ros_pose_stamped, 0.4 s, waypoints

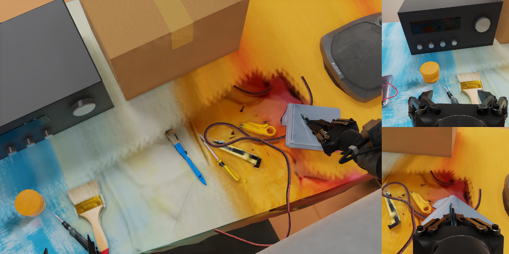R 288 -373 74, 64 11 -76, 17 -99 0, 11. L 283 225 99, 79 -10 -61, -14 -99 -2, 89. Camera 125 16 1120, 26 -13 -96, -45 -90 0
right_pose: {position: {x: 0.2877, y: -0.3731, z: 0.0742}, orientation: {x: -0.935, y: -0.080, z: -0.344, w: 0.031}}
right_gripper: {position: 0.0105}
left_pose: {position: {x: 0.2834, y: 0.2251, z: 0.0986}, orientation: {x: 0.895, y: -0.069, z: 0.441, w: 0.021}}
left_gripper: {position: 0.0894}

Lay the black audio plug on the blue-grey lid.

right_pose: {position: {x: 0.2808, y: -0.3813, z: 0.0644}, orientation: {x: -0.936, y: -0.081, z: -0.342, w: 0.032}}
right_gripper: {position: 0.0000}
